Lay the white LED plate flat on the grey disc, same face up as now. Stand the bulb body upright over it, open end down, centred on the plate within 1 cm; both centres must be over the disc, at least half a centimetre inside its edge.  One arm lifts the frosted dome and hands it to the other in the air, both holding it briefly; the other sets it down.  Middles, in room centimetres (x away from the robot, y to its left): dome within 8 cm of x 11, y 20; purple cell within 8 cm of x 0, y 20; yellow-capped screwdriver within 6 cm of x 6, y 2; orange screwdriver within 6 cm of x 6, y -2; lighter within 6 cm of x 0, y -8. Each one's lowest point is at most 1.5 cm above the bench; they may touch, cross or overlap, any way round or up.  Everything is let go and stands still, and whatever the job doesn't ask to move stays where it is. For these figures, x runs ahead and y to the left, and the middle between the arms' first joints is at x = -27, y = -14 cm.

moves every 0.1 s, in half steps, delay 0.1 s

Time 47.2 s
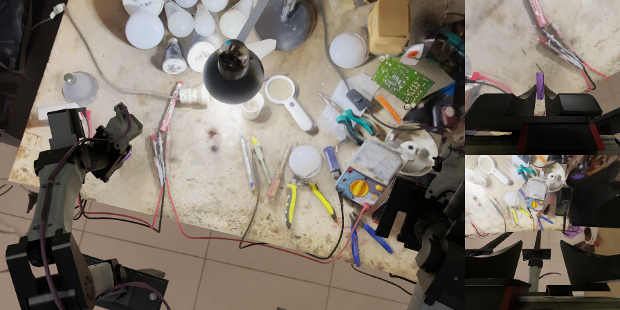C578 R574707270515588545595499470087 L435776311542585533568495427017

L487520530514510496490
L497510521512508495490
L500504507506506494490
L503496502504504493490
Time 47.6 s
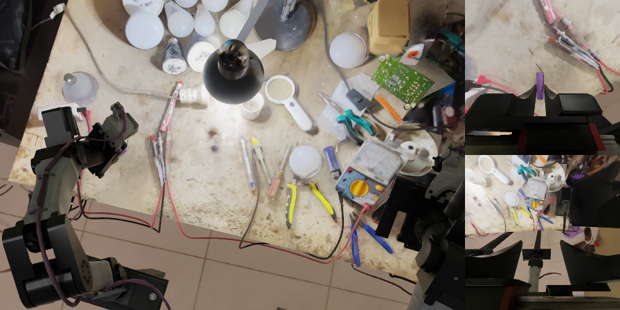C578 R574707270515588545595499470087 L432780315542584535566499425017

L502494504504502493490
L501494503503502495490
L501494503503502495490
L502496504
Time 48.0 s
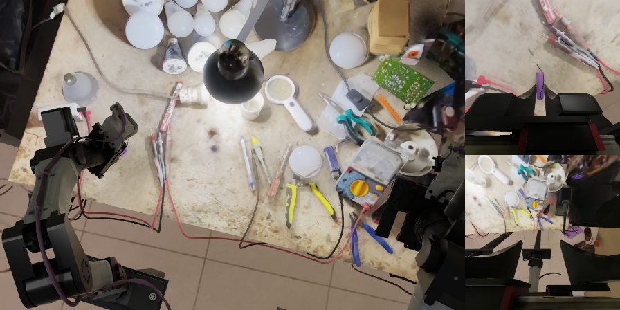C578 R574707270515588545595499470087 L432780315543583536565498424017

L503496502
hold
hold
hold
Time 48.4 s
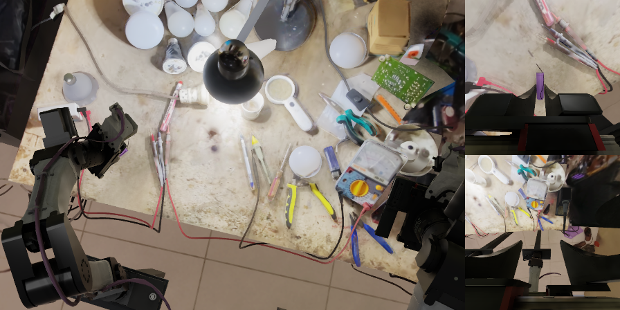C578 R574707270515588545595499470087 L432780315545582536565498424017

hold
L497498501502500501526
L497498501502500501526
L499498502502500501520
